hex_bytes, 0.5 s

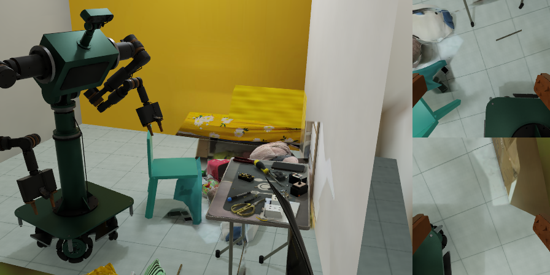R -671 858 1498, 20 97 -15, -57 -1 -82, 72. L -265 720 2065, 34 91 -23, -54 -2 -84, 72. Base. Head 0 39. Camera 843, 0 34 94, 100 0 0

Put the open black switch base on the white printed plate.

80080080080080080000380080080080080080002793E8067AB800800
